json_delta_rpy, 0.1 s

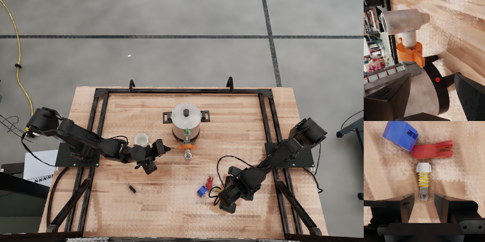R -167 -186 18, 0 22 -98, 94 -34 -8, 32. L -10 78 117, 29 -81 -51, -2 53 -85, 42. Camera -313 0 1017, 45 1 -89, 0 -100 -1

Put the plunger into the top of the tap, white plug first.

{"right": {"position": {"x": 0.2, "y": 0.0, "z": -0.7}, "rotation": {"roll": 0.0, "pitch": -0.2, "yaw": 0.1}, "grip": 0.00}, "left": {"grip": 0.52}}
